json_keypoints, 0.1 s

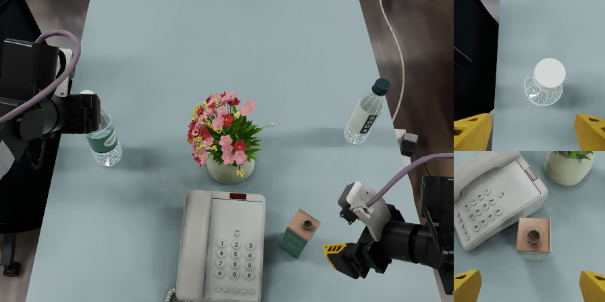R 248 -224 181, 41 60 -69, 82 -58 -1, 73. L 449 244 248, 65 1 -76, -1 -100 -1, 63. Camera 0 2 854, 52 -5 -86, -2 -100 4
{"right": {"points": [199.3, -295.9, 264.0, 210.3, -197.4, 181.8, 286.5, -251.0, 180.6]}, "left": {"points": [371.5, 242.8, 339.5, 448.9, 202.1, 247.4, 449.4, 285.3, 248.6]}}

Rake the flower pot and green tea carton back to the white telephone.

{"right": {"points": [199.4, -296.0, 263.9, 209.9, -197.1, 181.8, 286.9, -251.3, 180.5]}, "left": {"points": [369.8, 240.8, 349.6, 450.1, 198.9, 260.4, 449.8, 283.0, 260.2]}}
